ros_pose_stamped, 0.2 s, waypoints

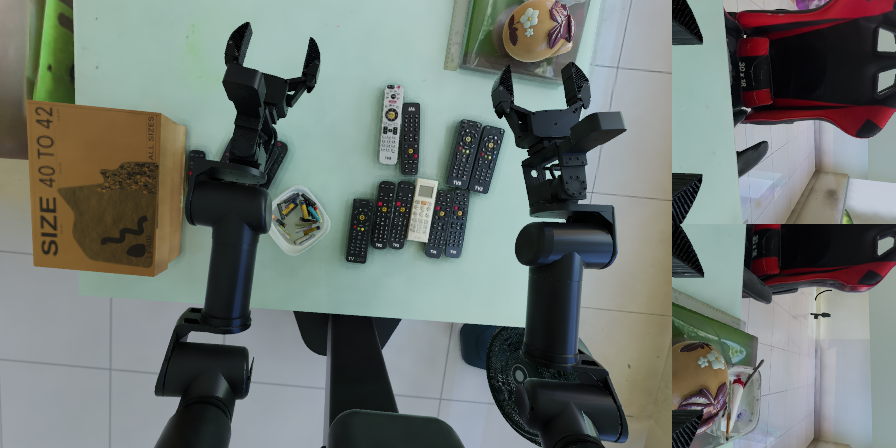R 582 -229 175, 95 14 -28, 14 -99 -1, 105. L 588 232 179, 95 -11 -28, -12 -99 0, 105. Camera 330 112 788, -13 -2 -99, 10 -100 0
right_pose: {position: {x: 0.5816, y: -0.2286, z: 0.1754}, orientation: {x: -0.797, y: -0.054, z: -0.600, w: 0.046}}
right_gripper: {position: 0.1052}
left_pose: {position: {x: 0.5883, y: 0.2318, z: 0.1789}, orientation: {x: 0.798, y: -0.048, z: 0.600, w: 0.036}}
left_gripper: {position: 0.1052}

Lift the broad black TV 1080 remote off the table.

left_pose: {position: {x: 0.5789, y: 0.2295, z: 0.1781}, orientation: {x: 0.805, y: -0.052, z: 0.590, w: 0.037}}
left_gripper: {position: 0.0650}
